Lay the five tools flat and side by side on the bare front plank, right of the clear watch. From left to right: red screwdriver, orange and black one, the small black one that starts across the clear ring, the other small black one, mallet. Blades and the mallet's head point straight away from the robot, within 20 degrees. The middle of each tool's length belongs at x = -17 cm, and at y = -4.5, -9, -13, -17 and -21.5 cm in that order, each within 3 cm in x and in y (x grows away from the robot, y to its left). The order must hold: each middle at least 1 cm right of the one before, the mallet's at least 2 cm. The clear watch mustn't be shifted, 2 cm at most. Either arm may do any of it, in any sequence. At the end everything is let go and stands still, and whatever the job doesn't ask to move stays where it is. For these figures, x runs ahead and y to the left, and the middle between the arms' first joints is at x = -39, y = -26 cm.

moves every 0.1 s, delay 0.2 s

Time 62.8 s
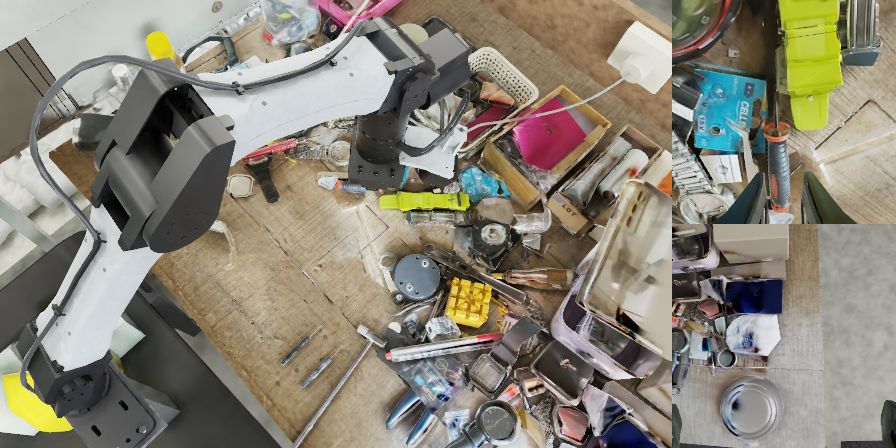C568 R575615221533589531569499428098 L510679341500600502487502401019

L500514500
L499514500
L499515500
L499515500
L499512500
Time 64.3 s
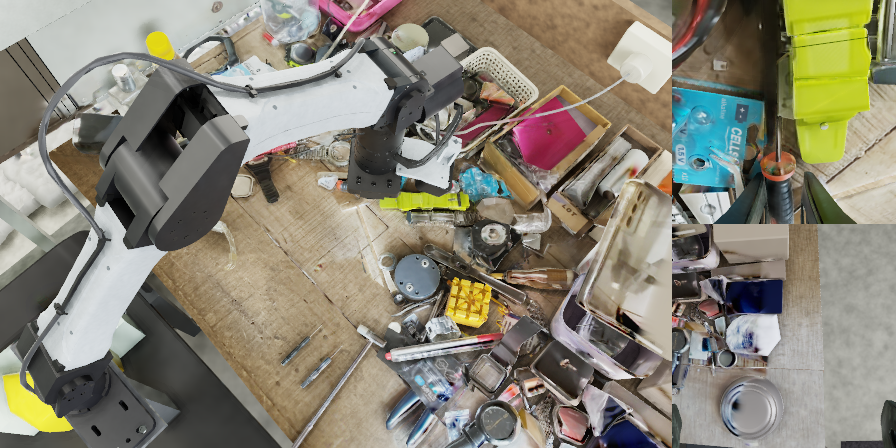C568 R575615221533589531569499428098 L510686342500600502487502401019

hold
L500500500500500500493
L500500500500500500493
L500500499500500500489
L500500499500500500491
L500500499500500500492
L500500499500500500495
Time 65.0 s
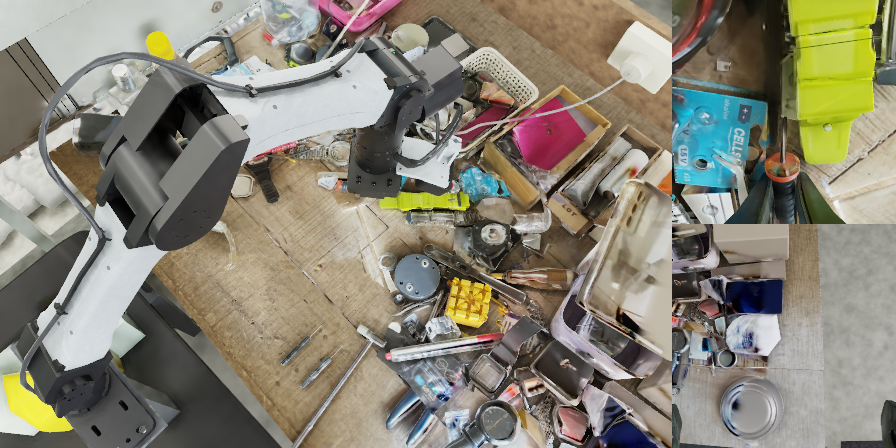C568 R575615221533589531569499428098 L510686342500600502487502401013

L500500499500500500495
L500489499
L500477499
L496467493500497500490
L493457488500493500490
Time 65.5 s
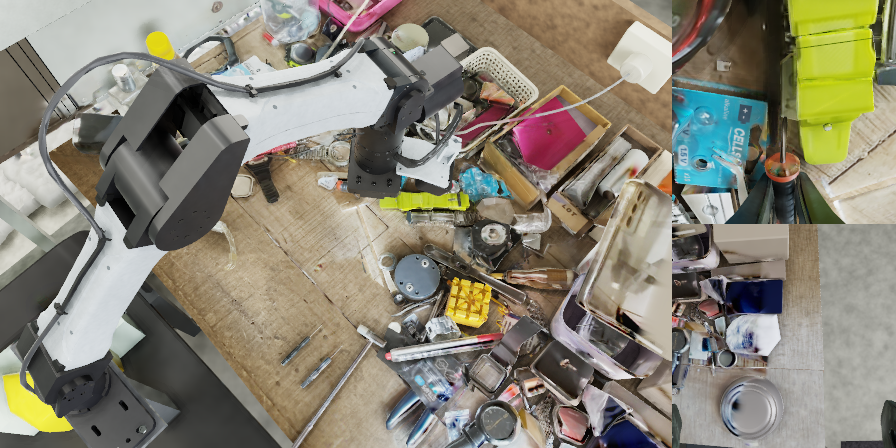C568 R575615221533589531569499428098 L509686342500600502487502401013

L487459478501487499490
L483460470502483498490
L479470463502479498490
L483478462502478497490
L485485464503477496490
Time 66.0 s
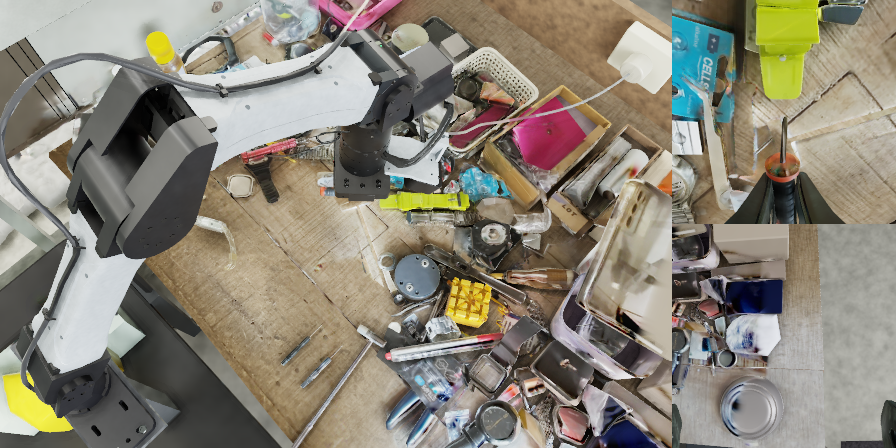C568 R575615221533589531569499428098 L503679335497600500499500400013

L487486467504476495490
L488486468504475495490
L489485468504475494490
L489486467504475494490
L488488466504474494490
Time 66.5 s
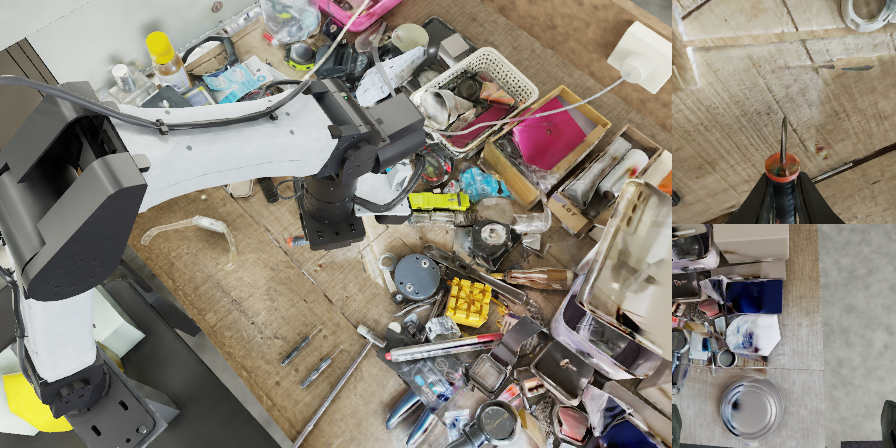C568 R575615221533589531569499428098 L493678319494600499525501403013

L488489466504474495490
L487490467503474495490
L488493469503475495490
L488495471503476495490
L495495480502482495490
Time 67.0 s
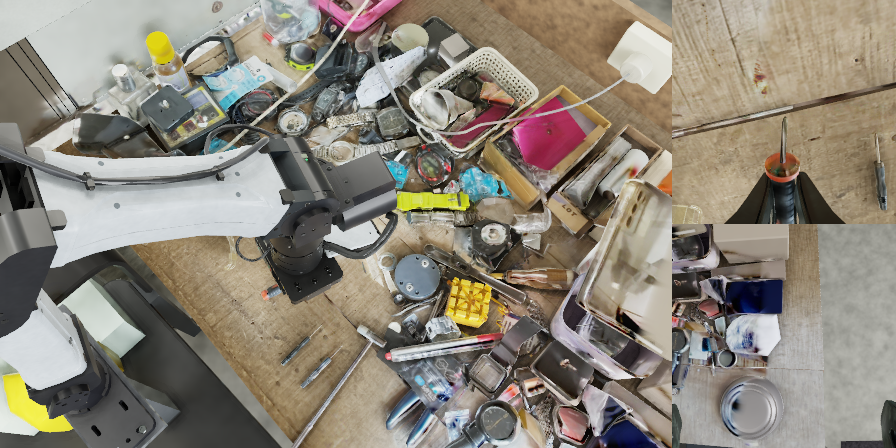C568 R575615221533589531569499428098 L485677304494600501551504414013

L499500486502485495490
L502503490502488495490
L500506489502490496490
L503502492501493495490
L506500496501495495490
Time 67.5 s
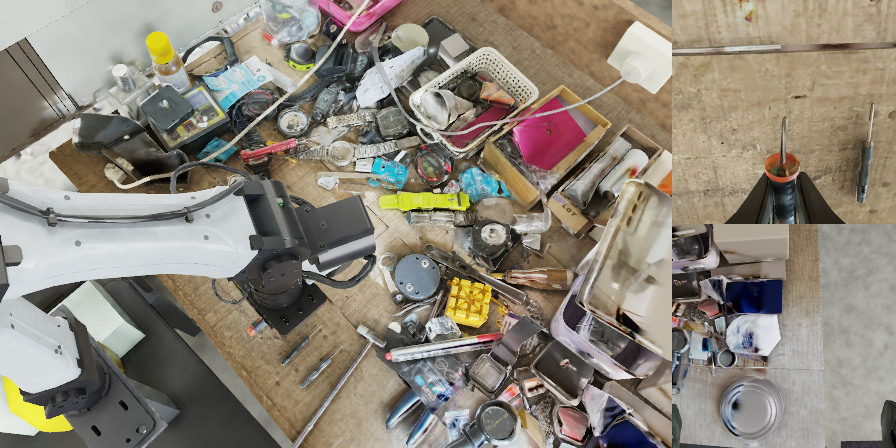C568 R575615221533589531569499428098 L480680296494600501566505425013

L509499499501497494490
L508500499501498495490
L506502498501499496490
L506503498501499496490
L506504498501500497490
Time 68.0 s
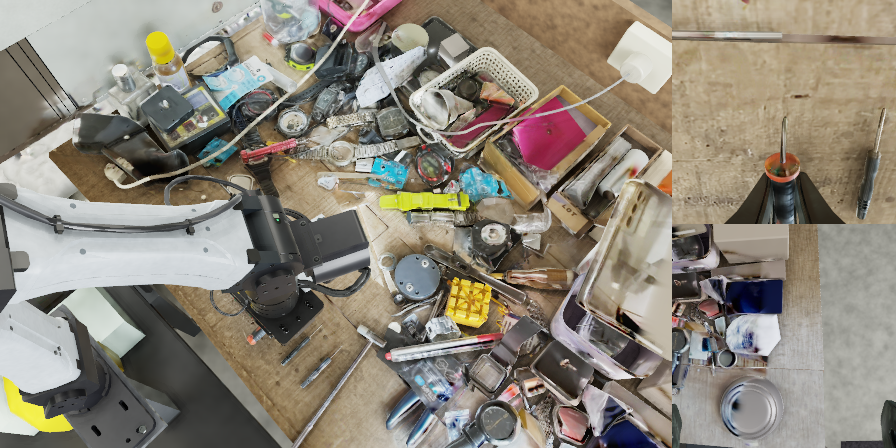C568 R575615221533589531569499428098 L480683295496600502570504429013

L506503498
L506501498
L504499498
L504498498
L503497498
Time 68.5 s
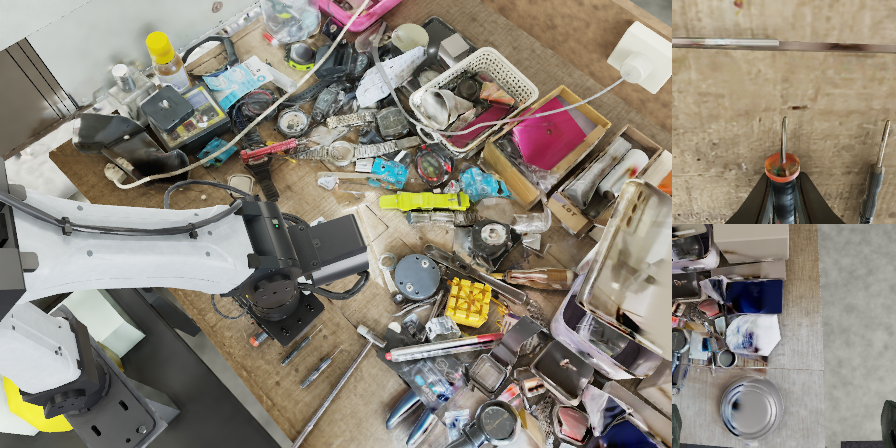C568 R575615221533589531569499428098 L480685295497600502570504429013

L503498498
L503498498
L503498499
L502498499
L501498500
L501498501
L501498501
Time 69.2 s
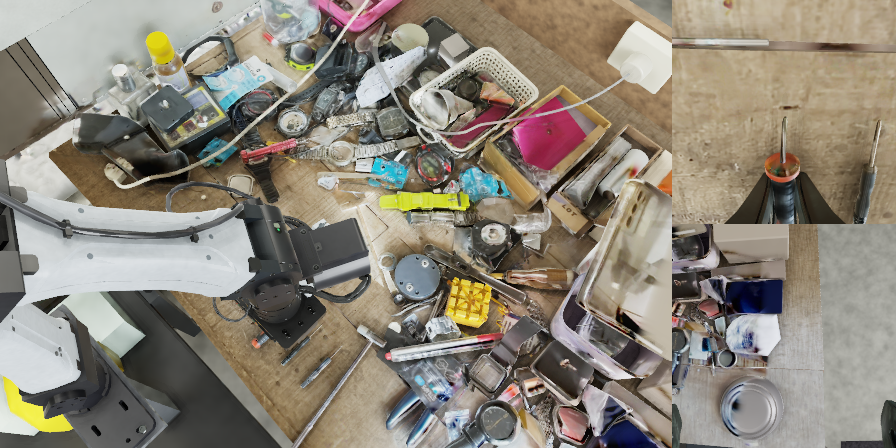C568 R575615221533589531569499428098 L481686295498600503570504429013

L501498501
L501498501
L501498501
L501498501
L500498501
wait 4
L500500500500500500514
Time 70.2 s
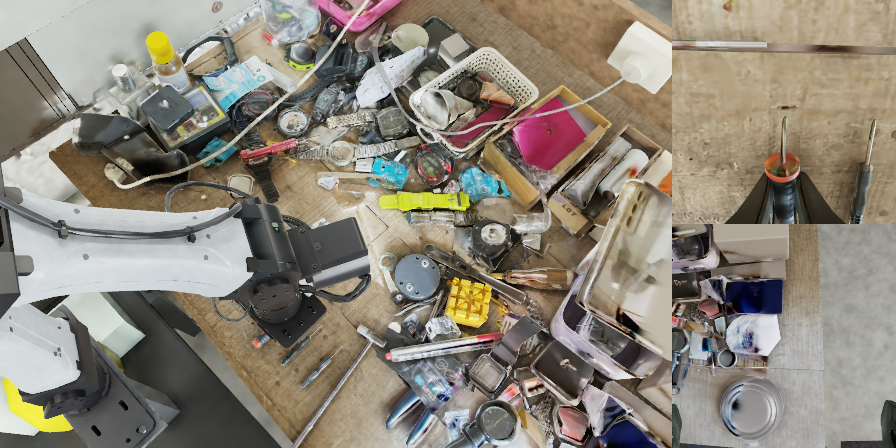C568 R575615221533589531569499428098 L481685295499600503570503429013

L500500500500500500511
L500500500500500500509
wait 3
L500489500
L500478500
L501468505500501500500
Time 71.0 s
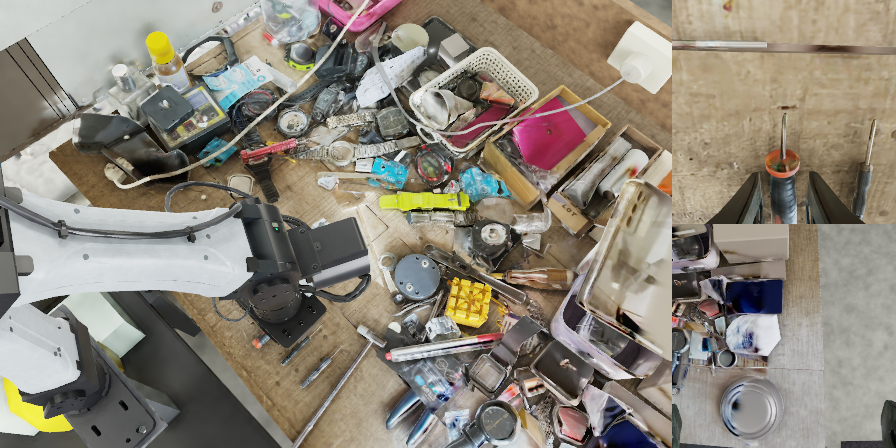C568 R575615221533589531569499428098 L481685295498600503570503429024

L501465510500503501500
L498474520499506503500
L496483529499508504500
L495493535498510504500
L497500536498512505500
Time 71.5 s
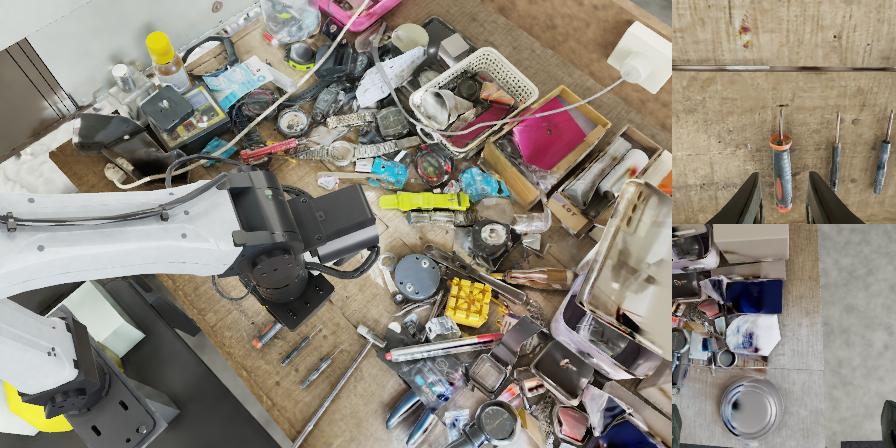C568 R575615221533589531569499428098 L484673299502600504569501427024

L498505537498514505500
L499505538499514504500
L497505539499514503500
L496505540499514502500
L494506539499514502500
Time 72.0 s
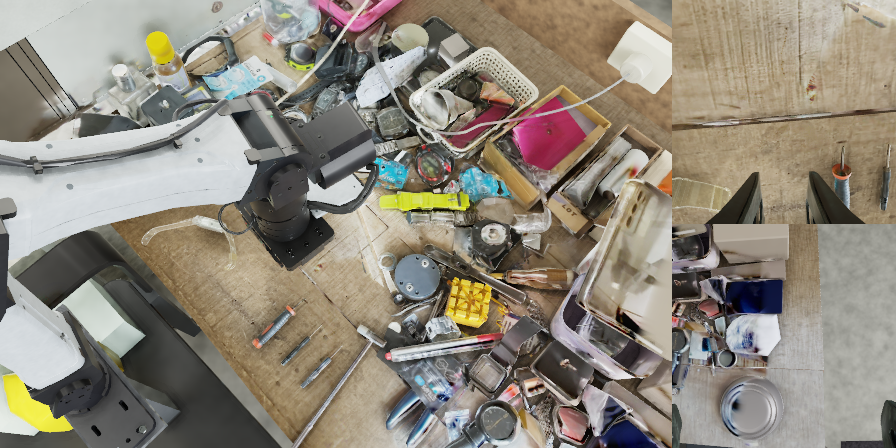C568 R575615221533589531569499428098 L484670315501600503561502421024

L494507539499514503500
L493507539498514503500
L492507539498513503500
L489508539498513503500
L487508537498512503500
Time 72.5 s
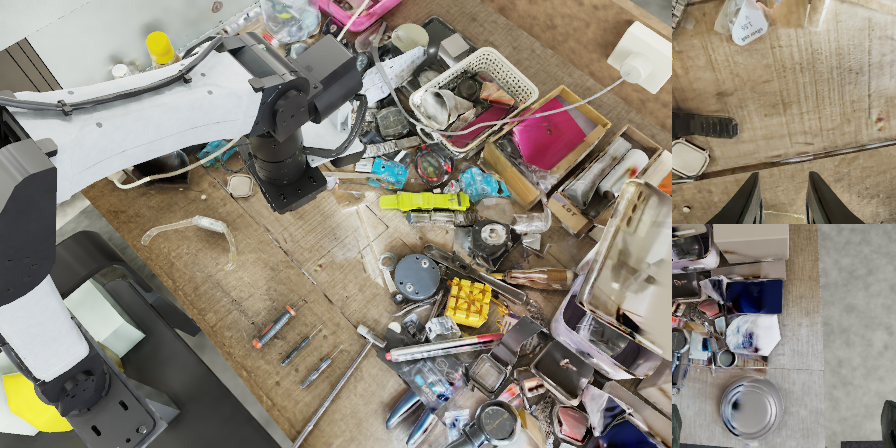C568 R575615221533589531569499428098 L482670332501600504551503414024

L490509524498510503500
L491509521498509502500
L492509519498508502500
L492508522498507502500
L492509518498506502500
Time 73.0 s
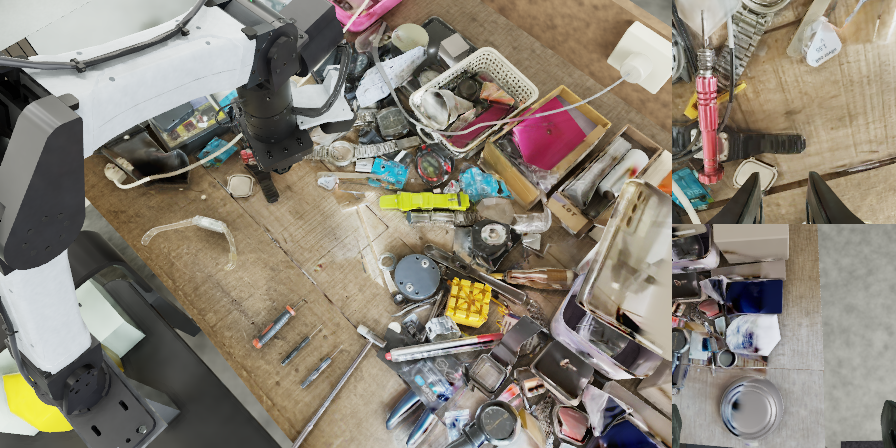C568 R575615221533589531569499428098 L479670344501600504542503409024

L493509514498505503500
L494509510498505503500
L495509511498504502500
L494510511498503502500
L494510511498503502500
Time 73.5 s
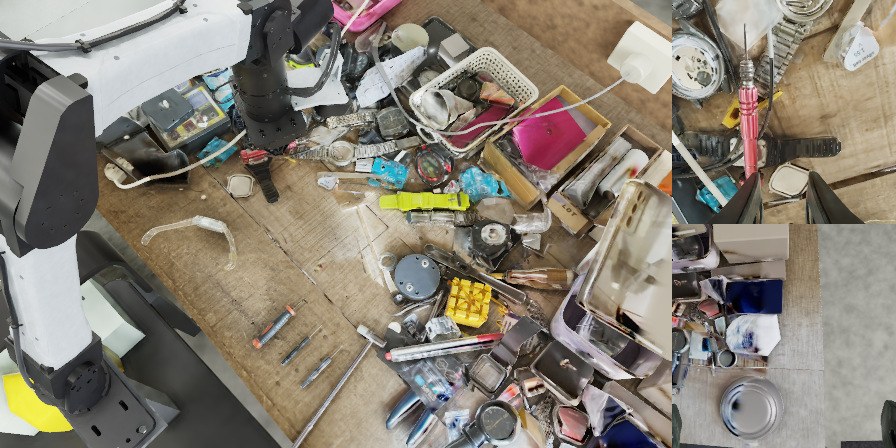C568 R575615221533589531569499428098 L477670350501600504536503407024

L494510510498503502500
L495510509498503502500
L496509507498502502500
L496510504498501502500
L497510502498501503500
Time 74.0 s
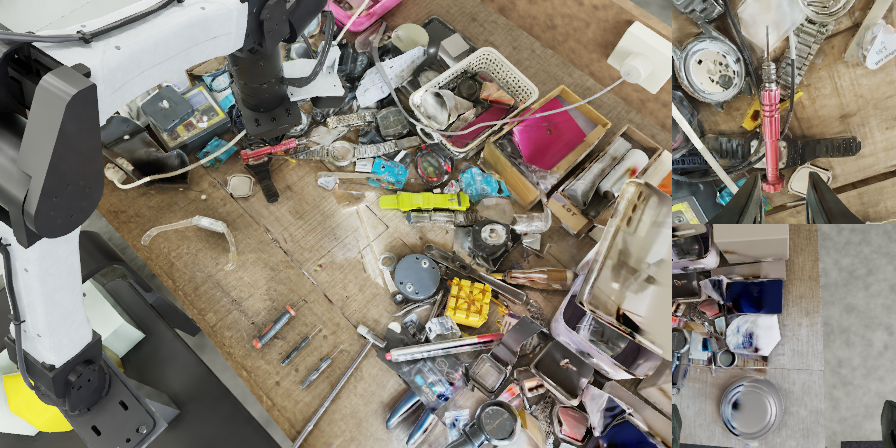C568 R575615221533589531569499428098 L476670354501600504534504406024

L497510501497500503500
L496510502498500502500
L497510502498500502500
L497508501
L498506501
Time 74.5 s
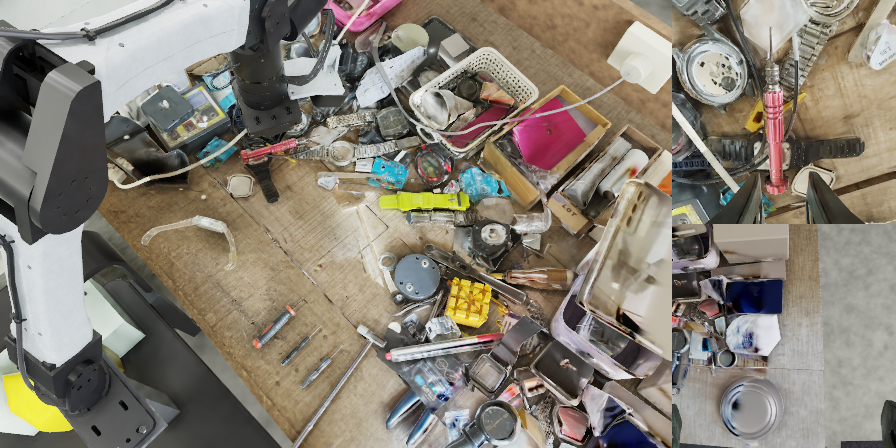C568 R575615221533589531569499428098 L476671354501600503533503406024

L499503501
hold
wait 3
L498507502
L495514503
L495520502
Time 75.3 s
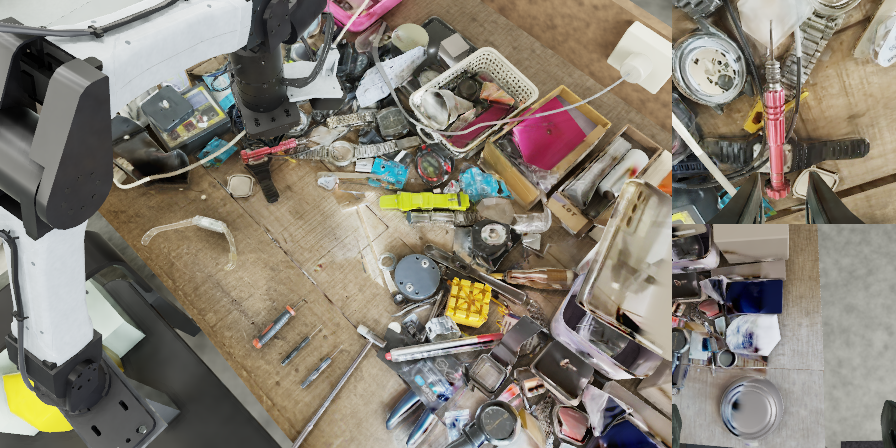C568 R575615221533589531569499428098 L475673355500600502533502406024

L496522500
L499520500
L501514500
L501511500
L500511499
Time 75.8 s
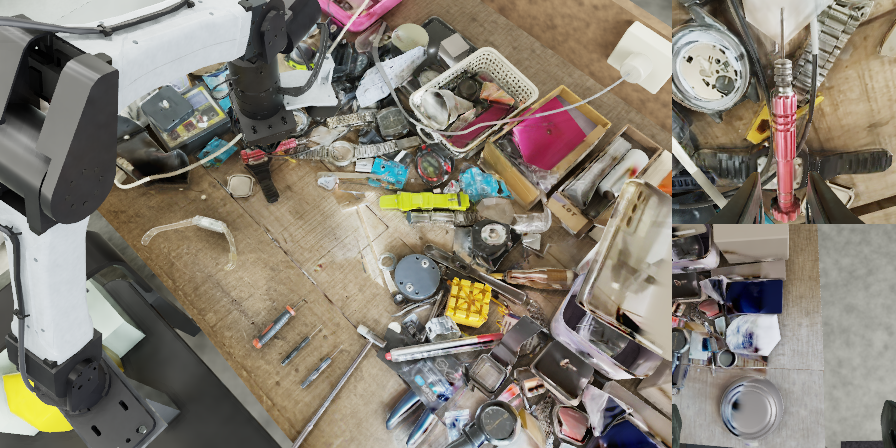C568 R575615221533589531569499428098 L473678356499600502533502406024

L500512498
L499513498
L499513498
L499509498
L499506498
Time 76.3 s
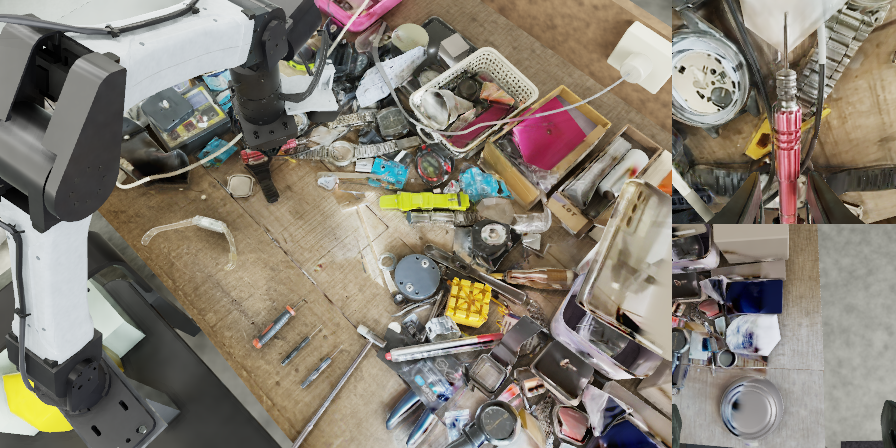C568 R575615221533589531569499428098 L474682356500600503533503406024

L499504498
L499504497
L499504497
L499504497
L499503497
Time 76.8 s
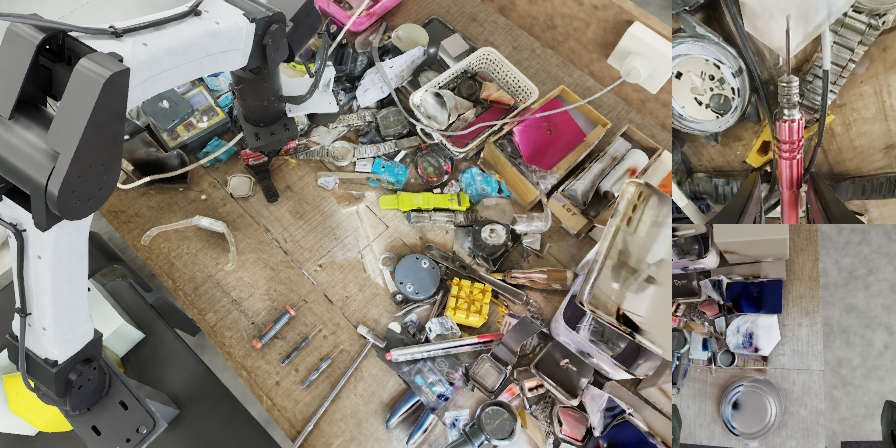C568 R575615221533589531569499428098 L474683356500600503533503406024

L499502498
L500501498
hold
hold
hold
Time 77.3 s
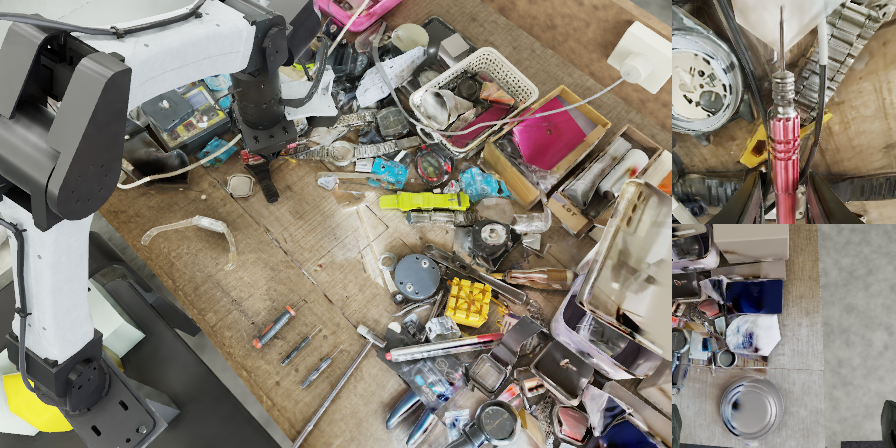C568 R575615221533589531569499428098 L473684355499600502533503406024

L500500500500500500493
L500500500500500500493
L500500500500500500487
L500500500500500500489
L500500500500500500492
L500500500500500500492
L500500500500500500495
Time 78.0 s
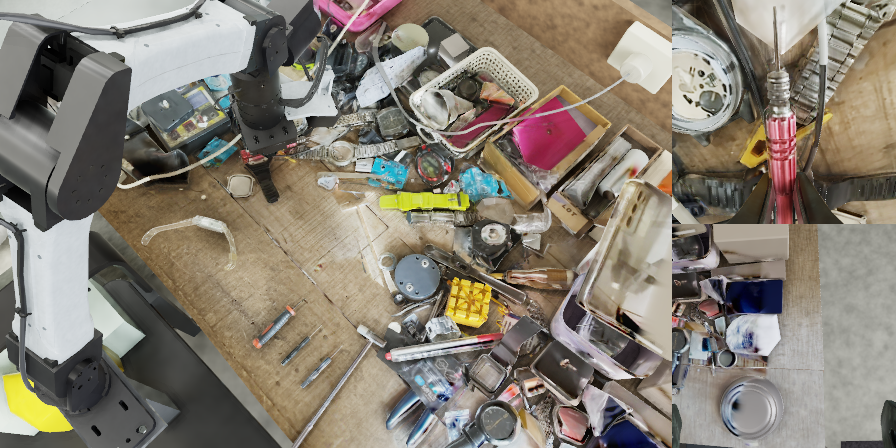C568 R575615221533589531569499428098 L473684355499600502533503406012

hold
L500489500
L500477500
L504467492500498500490
L508459485500497500490
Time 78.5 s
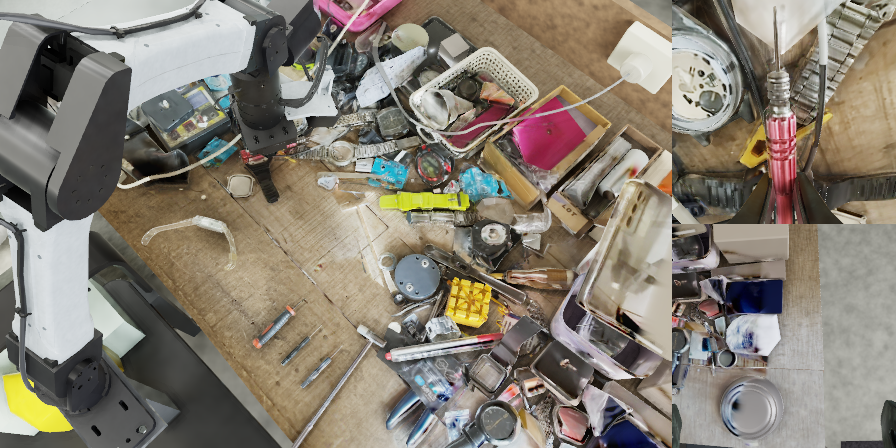C568 R575615221533589531569499428098 L473683355499600502533502406011

L512462473501494499490
L516465464502493499490
L517473459502491498490
L515483456501489499490
L513488458501488499490
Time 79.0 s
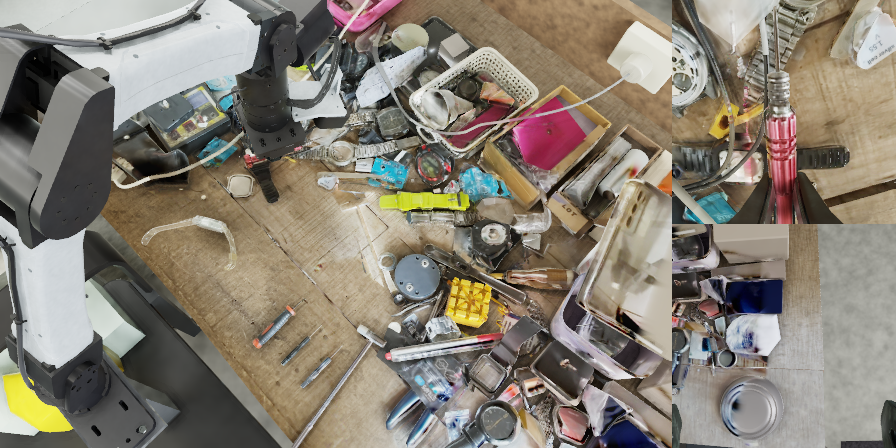C568 R575615221533589531569499428098 L477675348498600501536502407011

L515489459502487499490
L514487461503486497490
L513487462504486497490
L506488462504485496490
L502490462503485496490
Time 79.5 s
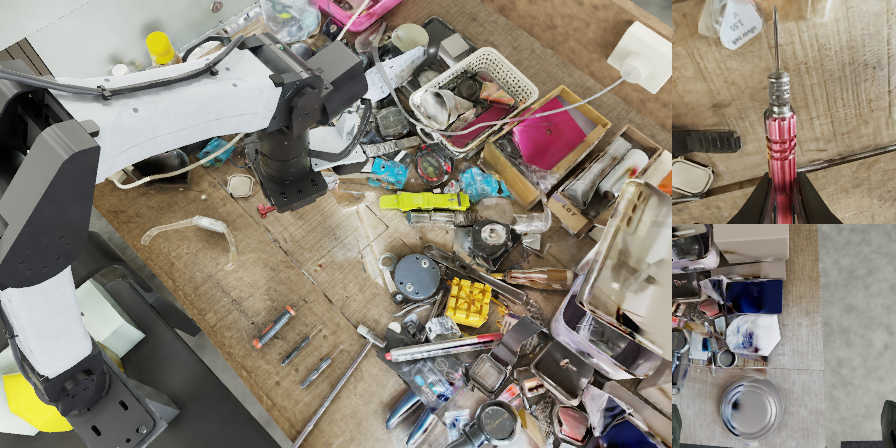C568 R575615221533589531569499428098 L482675330496600499545501411011

L495491462503485496490
L492492464503485496490
L487493466503485496490
L483494469503486496490
L481497471503487496490
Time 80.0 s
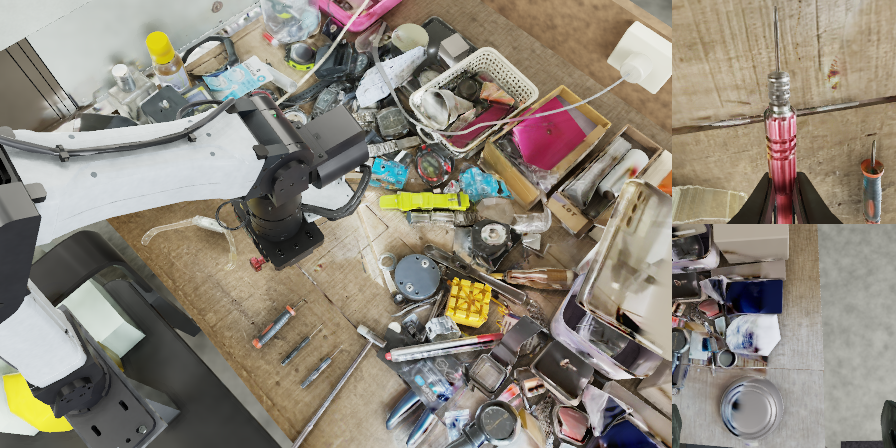C568 R575615221533589531569499428098 L479675313495600500557503418011

L483500474502488496490
L491499483502491496490
L496503489502492496490
L499506492502494496490
L498509491502495496490
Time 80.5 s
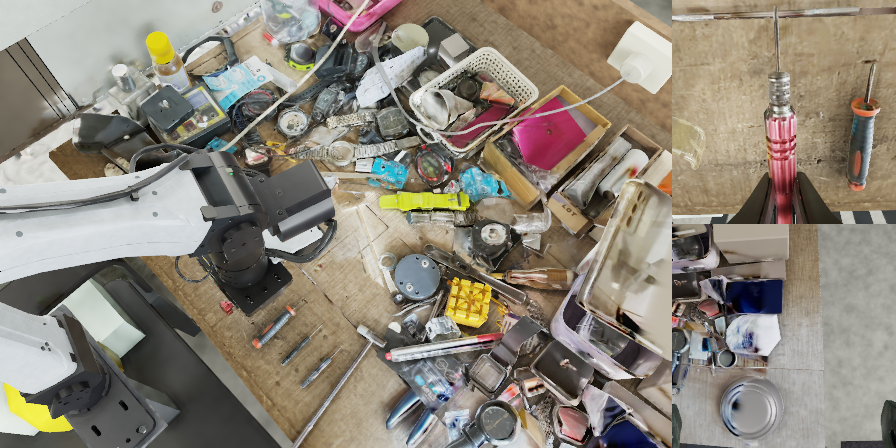C568 R575615221533589531569499428098 L471677301495600501566504425011

L501505494502496496490
L505503498502497495490
L508502501502498495490
L507503501502498496490
L505504500502499497490
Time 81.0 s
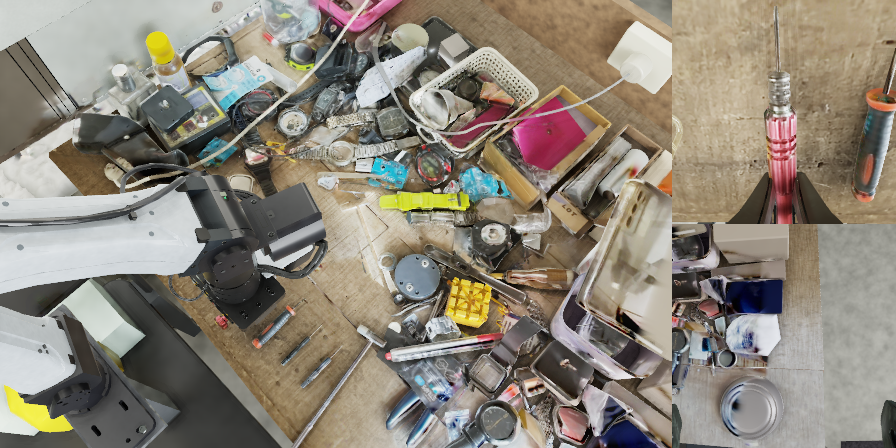C568 R575615221533589531569499428098 L469682298495600501569504428011

L504505500501499497490
L504507499
L504505499
L504502500
L504499500
